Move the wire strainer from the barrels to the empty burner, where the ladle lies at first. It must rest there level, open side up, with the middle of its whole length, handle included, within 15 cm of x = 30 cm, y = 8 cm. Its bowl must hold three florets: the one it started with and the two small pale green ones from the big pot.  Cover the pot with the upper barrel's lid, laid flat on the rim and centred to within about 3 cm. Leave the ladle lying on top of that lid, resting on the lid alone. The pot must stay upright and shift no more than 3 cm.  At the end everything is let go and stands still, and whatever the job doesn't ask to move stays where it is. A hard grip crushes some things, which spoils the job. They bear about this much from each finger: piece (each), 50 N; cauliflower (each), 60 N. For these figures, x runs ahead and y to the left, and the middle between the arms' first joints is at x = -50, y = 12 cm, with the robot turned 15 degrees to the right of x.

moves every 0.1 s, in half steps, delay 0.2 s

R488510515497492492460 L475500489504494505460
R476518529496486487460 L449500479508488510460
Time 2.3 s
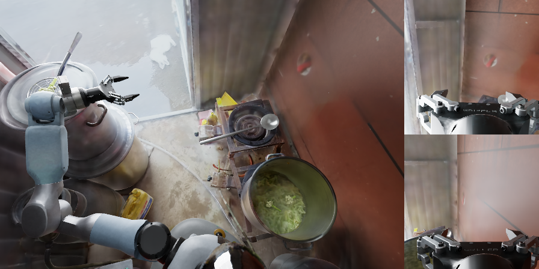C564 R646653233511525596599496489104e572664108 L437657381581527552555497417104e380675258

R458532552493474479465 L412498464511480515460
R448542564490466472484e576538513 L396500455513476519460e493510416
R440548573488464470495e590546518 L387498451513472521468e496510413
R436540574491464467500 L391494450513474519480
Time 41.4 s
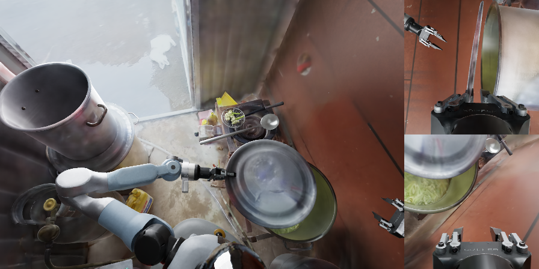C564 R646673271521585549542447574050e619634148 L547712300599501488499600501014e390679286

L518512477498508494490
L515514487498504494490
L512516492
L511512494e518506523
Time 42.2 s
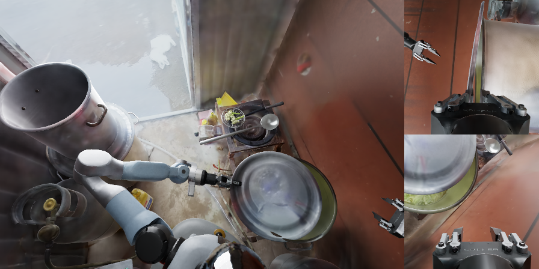C564 R646673271521585549542447574050e619634148 L552721295598498482502600501014e400676300

L501502496
L501502496
L501500496
L501500497
L501500497
L501500497500500500519
L501500497500500500519
L501498497500500500516
L501500502500500500505
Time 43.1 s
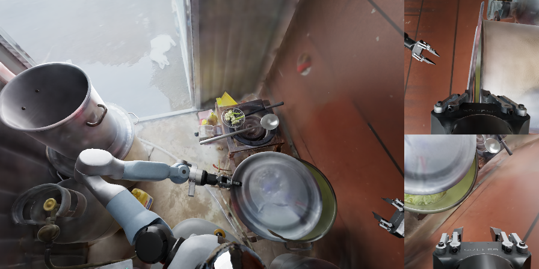C564 R646673271521585549542447574050e619634148 L552721295598498482502600500027e400676300

hold
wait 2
L479498501
L458498499
L445500499
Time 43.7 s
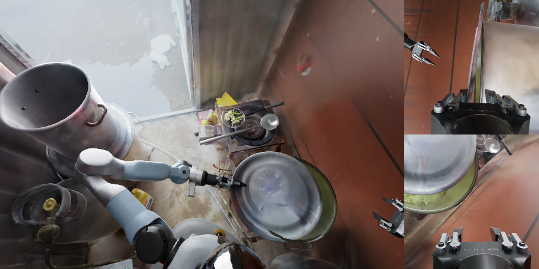C564 R646673271521585549542447574050e619634148 L550721295598498481502600501031e398676297

L441500499501500502500
L441498501
L441498501501498502500
L456498500
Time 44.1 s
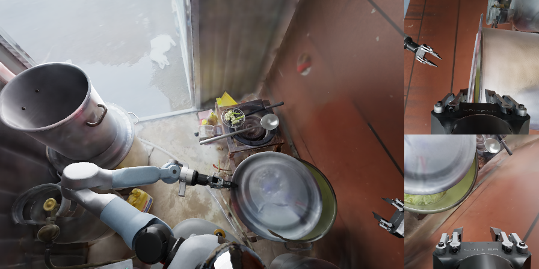C564 R646673271521585549542447574050e619634148 L538721294598499481501600500031e389679284

L469496502
L485498499501500502469
L496500501501500502469
L502498499500500500480
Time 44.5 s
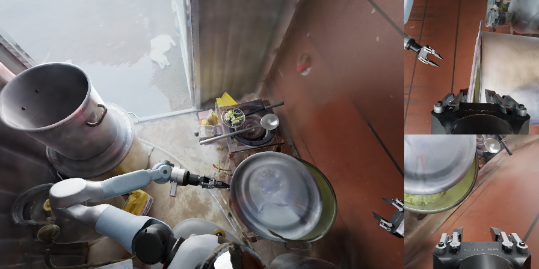C564 R646673271521585549542447574050e619634148 L531721294598500482500600500020e384683273

hold
hold
hold
hold
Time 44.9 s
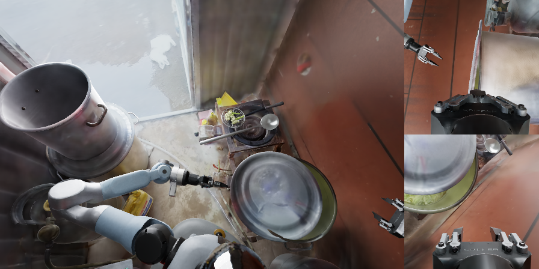C564 R646673271521585549542447574050e619634148 L531721294598500482500600500000e384683272

L506500487
L513500475
L521500470
L527502472
L536502482
L544502487
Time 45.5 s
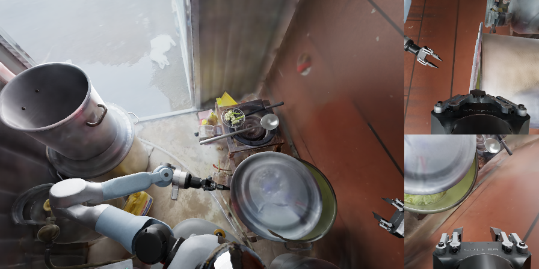C564 R646673271521585549542447574050e619634148 L535721290598500483500600501000e385682276

L547502490
L547502490
L548502492
L548502492
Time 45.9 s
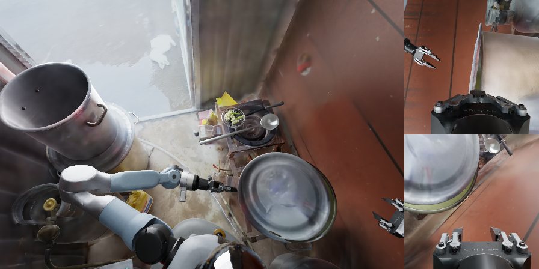C564 R646673271521585549542447574050e619634148 L545721289598500483500600501000e392678288

L540500493e537498549
L535500497e532504538
L519500500
L506502498
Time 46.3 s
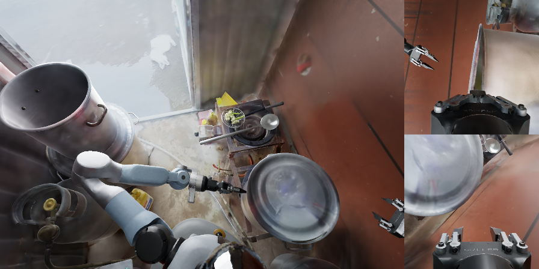C564 R646673271521585549542447574050e619634148 L554721288598500482500600500000e399676299

hold
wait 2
L472502510500500500533
L442502517498498501533
L449508555482486510526
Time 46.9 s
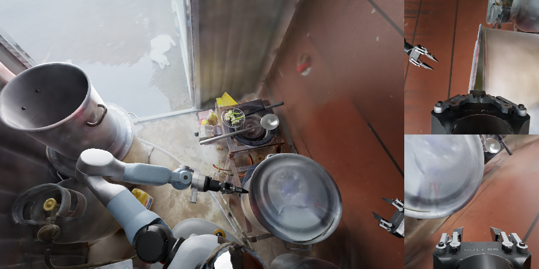C564 R646673271521585549542447574050e619634148 L551721288598500481500600500016e397677296

L467510578470480516508
L487506587466478518500
L496508590464476518500
L501506584464476518500
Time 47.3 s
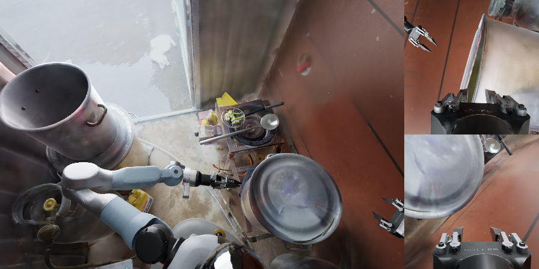C564 R646673271521585549542447574050e619634148 L545724302599508493490597479032e391679287

L499508587465474520500
L499508587464476518500
L502508588466476518500
L508518594467474520500
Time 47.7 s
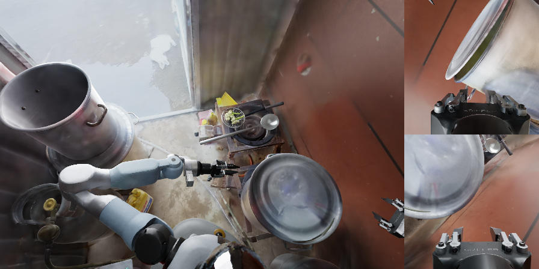C564 R646673271521585549542447574050e619634148 L545727321597525508483583446032e392677289

L513522595466474518500
L518532599466474518500
L520540605466472518500
L529552611468470519500e568486572
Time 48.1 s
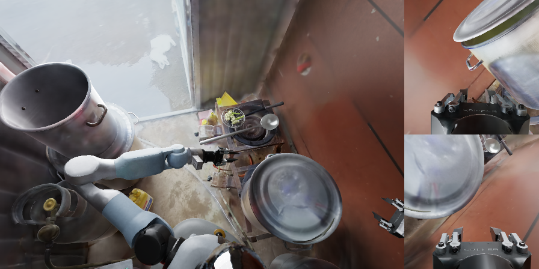C564 R646673271521585549542447574050e619634148 L547732338591539516485565425032e399674297

L534562613470468518500e580494575
L541568609473468515500
L541572609475470515500
L544576606477470514500
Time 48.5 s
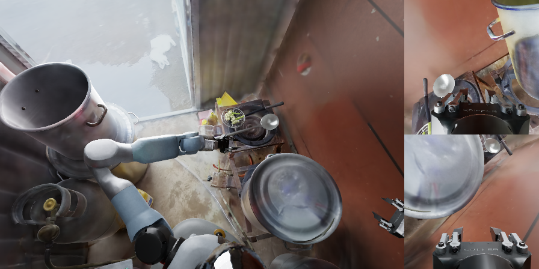C564 R646673271521585549542447574050e619634148 L555745359580555524497544410032e415671312

L544578607482470515500
L547582602484472514500
L547582602485470511500
L543578597487472511500e605550530
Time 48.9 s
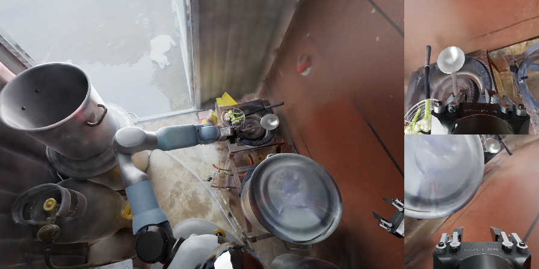C564 R646673271521585549542447574050e619634148 L565761379568567529512529405032e436674324

L541574590487474511500e604552522
L527552567492480507500
L516532547495488504500
L503514528498494501500
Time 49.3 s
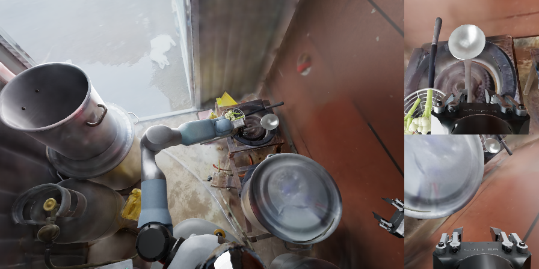C564 R646673271521585549542447574050e619634148 L574775394558574533526522406032e455681329

L500504513
L497500505
L499498504
L499498504
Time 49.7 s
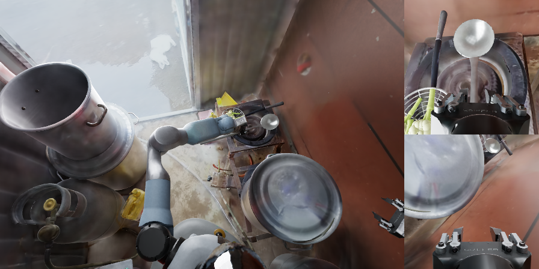C564 R646673271521585549542447574050e619634148 L574777397557575534528521406032e460684330

L497498505
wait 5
L502520506500498500500
L504540511
L516550511499498503500
L526548515
L525536513
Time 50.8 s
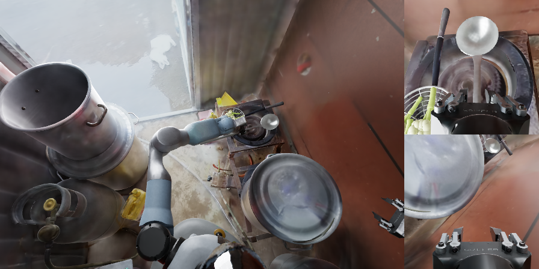C564 R646673271521585549542447574050e619634148 L575783400556575535530522407032e463686329

L515530512
L504516507500500500468
L502508499500500500468
L501502497500500500479e506492500
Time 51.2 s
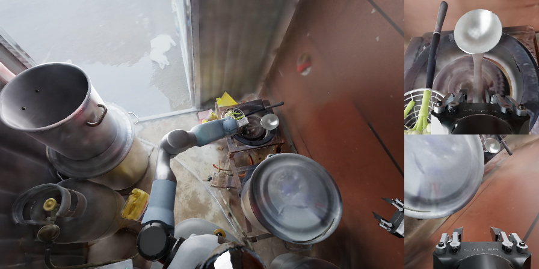C564 R646673271521585549542447574050e619634148 L579788402556575535530521407021e470690329

L501502497500500500486e506490500
L499502498501502502486
L499502498499500503486
L501502497
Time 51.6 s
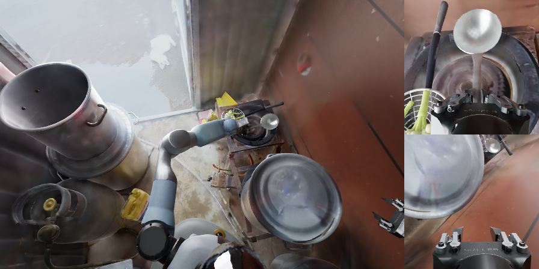C564 R646673271521585549542447574050e619634148 L579788402556575535530522407015e471690329

hold
hold
hold
hold
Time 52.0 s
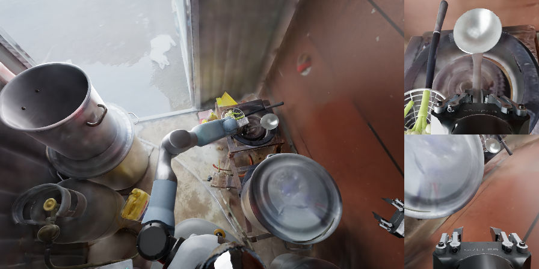C564 R646673271521585549542447574050e619634148 L579788402556575535530521407015e471689329

L501470497
L501440497
L506392492501502497490
L508362487503504497490
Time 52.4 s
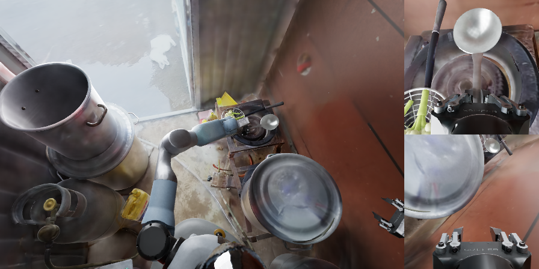C564 R646673271521585549542447574050e619634148 L579785400555577534529521407015e469685329

L518352465503506495490
L522358446503508495490
L523366435501510497490
L523366435501510497490e476414485
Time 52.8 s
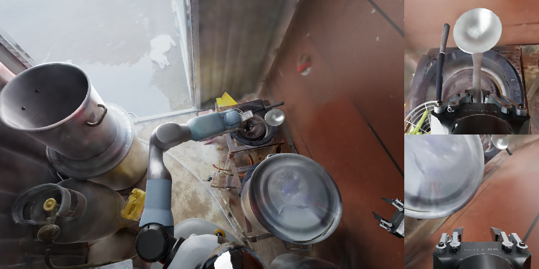C564 R646673271521585549542447574050e619634148 L580760394556576532526521406015e462672329

L523364435503510497490e479408482
L516368440504510499490
L514372436503510497490
L519372430503508497490
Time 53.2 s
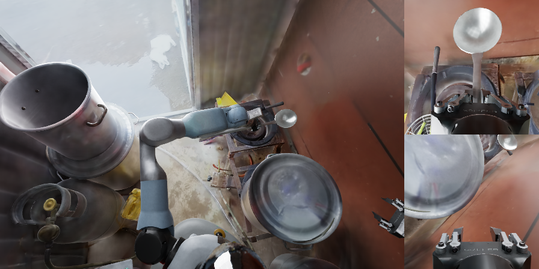C564 R646673271521585549542447574050e619634148 L583736380558576528519521404015e457657326

L525380416503508497490e491416467
L527388404503510497490e496412461
L524412395504510499490
L525430386503508497490
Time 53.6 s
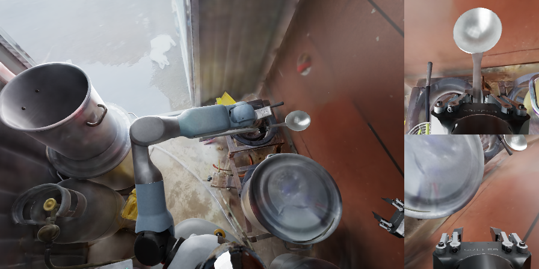C564 R646673271521585549542447574050e619634148 L587714363561576524514520403015e454644321

L529454372503510497490
L531468365503510497490e514442466
L530486363501508497490e525438462
L528492368504506499490
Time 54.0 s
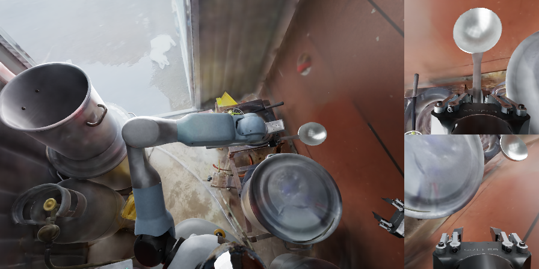C564 R646673271521585549542447574050e619634148 L592705338563575521510519402015e456633316

L526500369504506499490
L528498364503506497490
L530496363503506495490e551442449
L528496364503508497490e557440445
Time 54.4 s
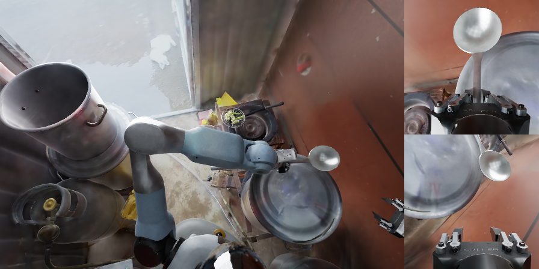C564 R646673271521585549542447574050e619634148 L597706311564575520507520402015e464623309

L519508401504506499490
L517516425
L511526458
L508530474
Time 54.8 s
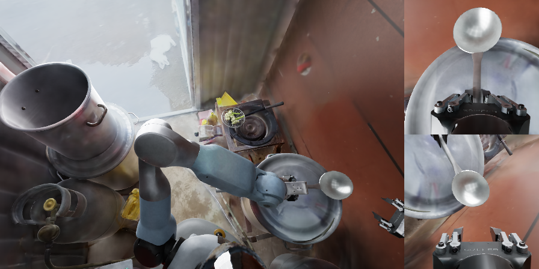C564 R646673271521585549542447574050e619634148 L602709290565574519505521402015e474617303

L504530492
L502528499
L503514501e506522519
Le499516517
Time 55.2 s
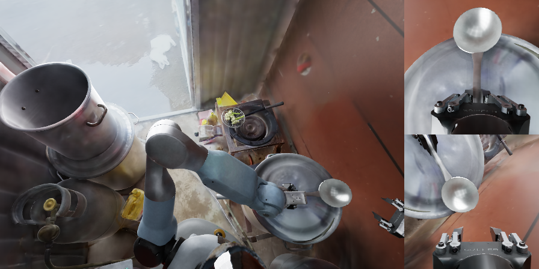C564 R646673271521585549542447574050e619634148 L602716286565574518504521402015e478618303

L502496499
hold
hold
hold
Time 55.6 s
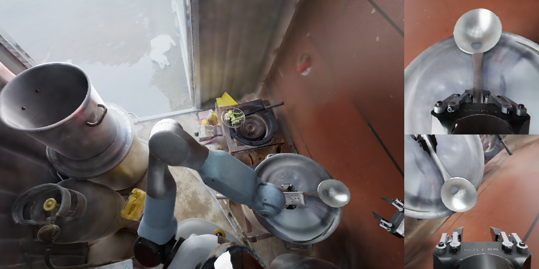C564 R646673271521585549542447574050e619634148 L602716286565573518504521402015e479620305

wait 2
L502498499502500499516
L502498499502500499516
L502498499500502500513
hold
L499502503
L498504501
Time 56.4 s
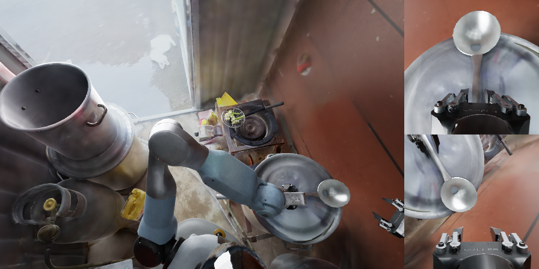C564 R646673271521585549542447574050e619634148 L603716286566573518503521402029e477619305

hold
L480484498
L464464493
L446446495
L433442501
L426446518
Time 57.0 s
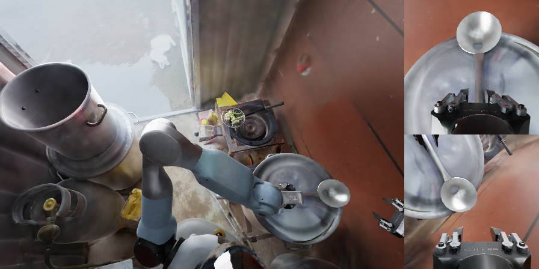C564 R646673271521585549542447574050e619634148 L596710286565573518504521402029e469618304

L423452528
L442468523
L463482516e447484469
L483494506e476480472
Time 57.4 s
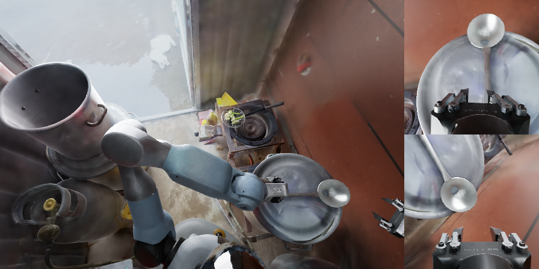C564 R646673271521585549542447574050e619634148 L582700291566573518504521402029e452617302

L494496506
hold
hold
hold
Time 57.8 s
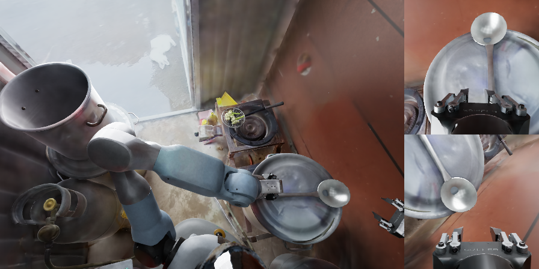C564 R646673271521585549542447574050e619634148 L580700291566573518503521402029e447616300

hold
hold
hold
hold
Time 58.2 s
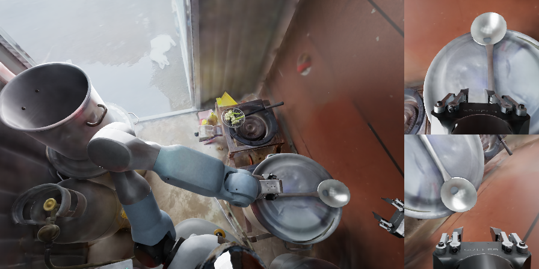C564 R646673271521585549542447574050e619634148 L580700292566573518503521402029e447616300

hold
hold
hold
hold
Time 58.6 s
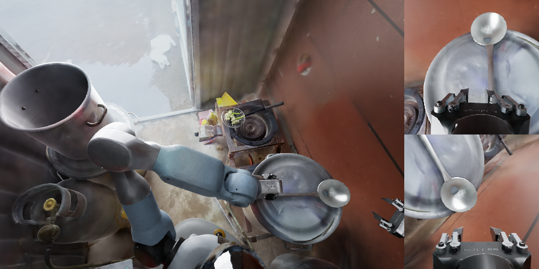C564 R646673271521585549542447574050e619634148 L580700292566573518503521402029e447616300

hold
hold
hold
hold
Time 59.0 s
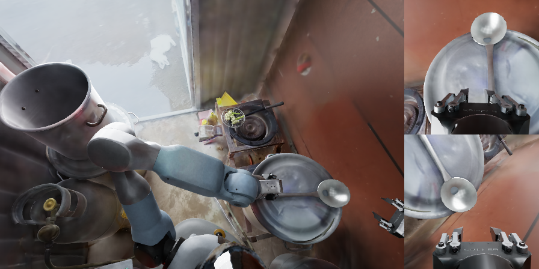C564 R646673271521585549542447574050e619634148 L580700292566573518503521402029e447616300

done
